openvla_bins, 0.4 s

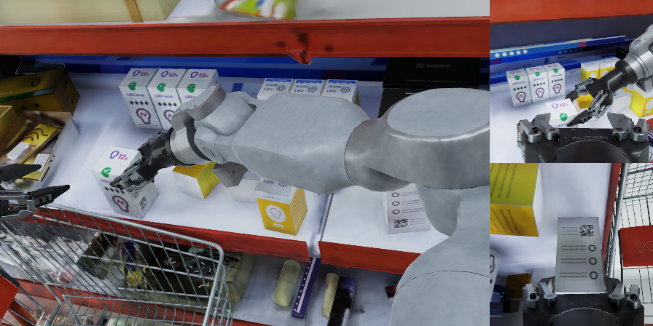R -217 12 948, -68 22 70, -40 69 -60, 74. L -297 22 810, 68 -25 69, 73 36 -59, 85. Camera 705, -20 -71 -68

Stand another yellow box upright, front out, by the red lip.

154 123 98 119 128 144 199 128 128 128 128 128 128 219
